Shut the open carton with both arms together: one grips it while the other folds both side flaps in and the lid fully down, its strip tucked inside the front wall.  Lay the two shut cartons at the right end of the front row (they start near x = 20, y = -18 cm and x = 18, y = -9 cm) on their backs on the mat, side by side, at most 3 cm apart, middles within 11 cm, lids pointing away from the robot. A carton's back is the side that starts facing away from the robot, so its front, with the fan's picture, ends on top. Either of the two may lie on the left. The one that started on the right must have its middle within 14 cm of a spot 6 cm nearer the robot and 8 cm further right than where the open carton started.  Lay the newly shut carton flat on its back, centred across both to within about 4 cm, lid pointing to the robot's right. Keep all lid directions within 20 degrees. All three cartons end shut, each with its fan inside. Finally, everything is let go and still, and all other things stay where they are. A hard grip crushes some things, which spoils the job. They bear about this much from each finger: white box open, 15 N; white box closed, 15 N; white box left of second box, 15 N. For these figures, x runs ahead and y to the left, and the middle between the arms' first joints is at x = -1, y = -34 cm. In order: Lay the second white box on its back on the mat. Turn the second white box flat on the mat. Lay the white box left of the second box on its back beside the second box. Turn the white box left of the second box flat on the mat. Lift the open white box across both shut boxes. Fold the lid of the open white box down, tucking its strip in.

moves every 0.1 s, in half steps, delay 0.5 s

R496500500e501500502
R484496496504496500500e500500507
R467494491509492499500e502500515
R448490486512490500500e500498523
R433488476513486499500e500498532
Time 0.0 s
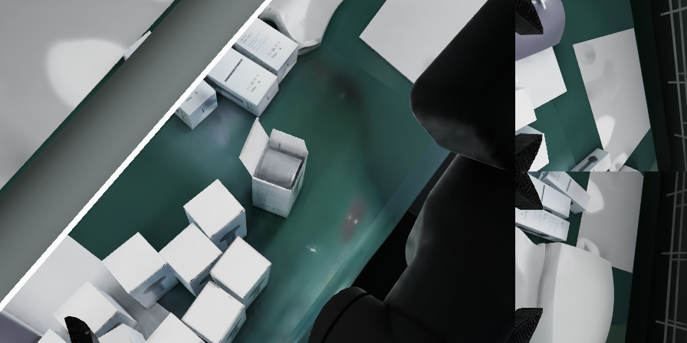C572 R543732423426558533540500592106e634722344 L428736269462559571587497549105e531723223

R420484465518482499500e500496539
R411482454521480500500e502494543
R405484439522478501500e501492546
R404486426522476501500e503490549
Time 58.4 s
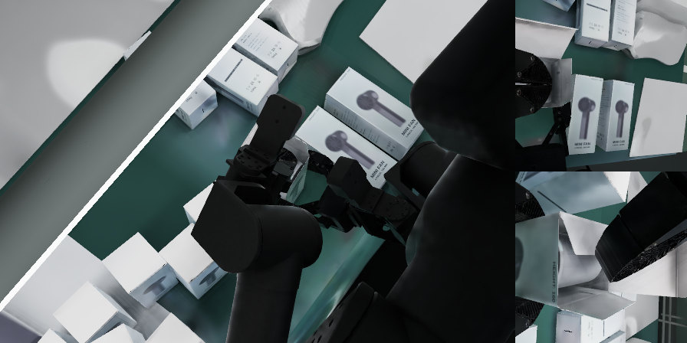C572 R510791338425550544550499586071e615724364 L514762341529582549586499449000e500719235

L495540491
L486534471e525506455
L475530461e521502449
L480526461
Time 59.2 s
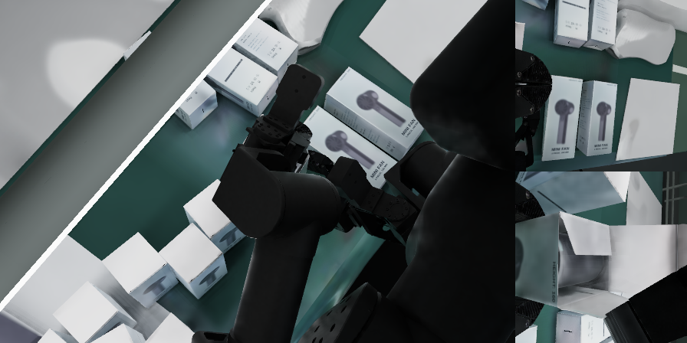C572 R510791338425550544550499586071e615724364 L519764349529582550586501448000e502722242

L492428491512500493513
L493414488516500491513
L485416495516498491538
L479426500516498491532
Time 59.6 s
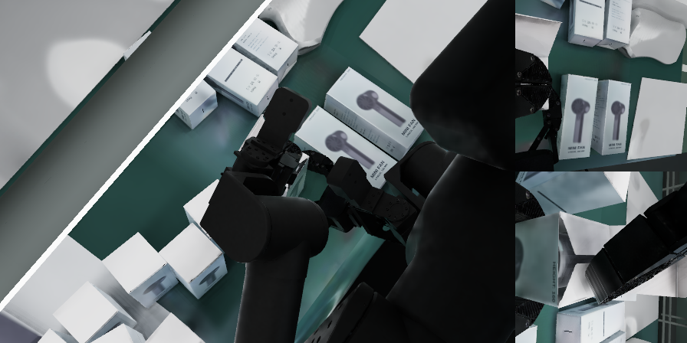C572 R510791338425550544550499586071e615724364 L515767342530581550586500448000e504721233

L460456519510500494540
L446486531503500498529
L450524529501498502519
L467544519501498502508
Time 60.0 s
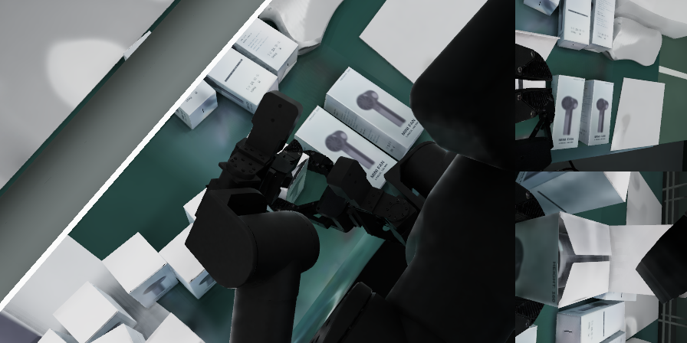C572 R510791338425550544550499586071e615724364 L514752341535574557586500448017e504720229

L496558500
L515560489
L539544475
L548528468
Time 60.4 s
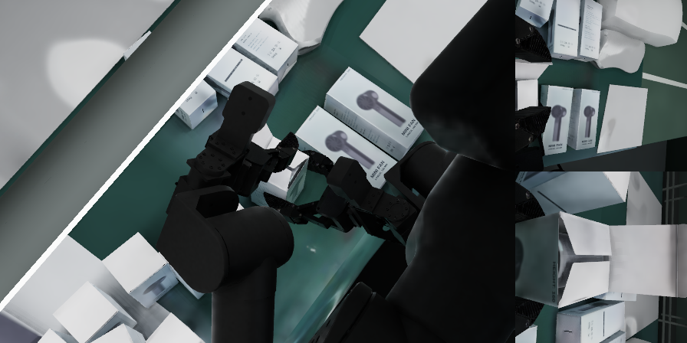C572 R510791338425550544550499586071e615724364 L506748346536571561586501448058e504720230

L539510475
L530510480
L527512482
L529514483
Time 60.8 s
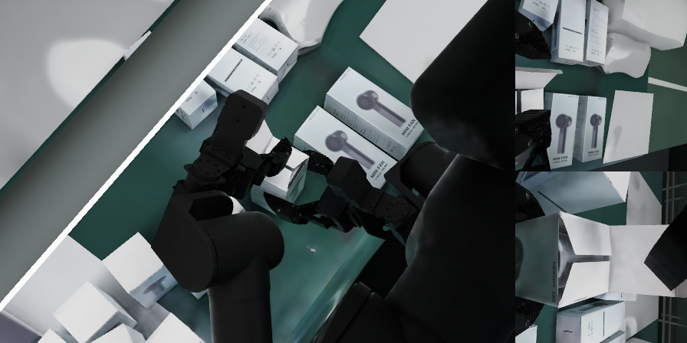C572 R510791338425550544550499586071e615724364 L507758345535571561586501449059e507720228

L523510487
L517510490
L513510490
L511510491
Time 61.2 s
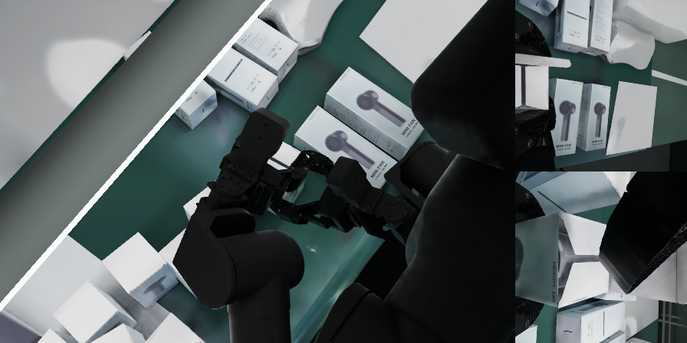C572 R510791338425550544550499586071e615724364 L513760341536571561586501449060e511720223

L509508492
L509506495
L510506494
L508506493
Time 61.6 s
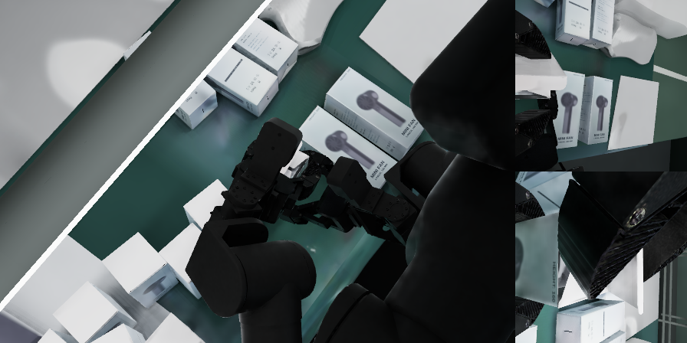C572 R510791338425550544550499586071e615724364 L517763339536571561586500449060e514719220

L508506493
L504504495
hold
hold
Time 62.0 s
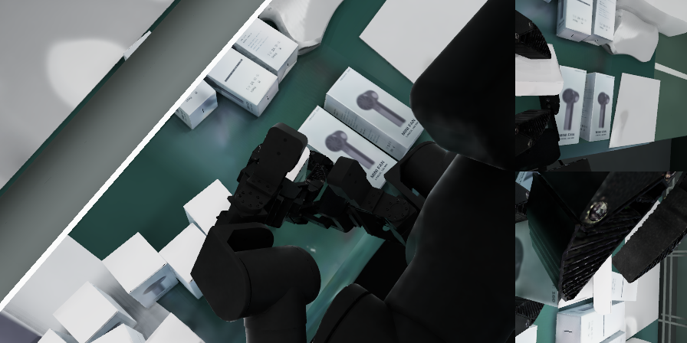C572 R510791338425550544550499586071e615724364 L519764338536571561586500449060e515719219

hold
hold
hold
hold
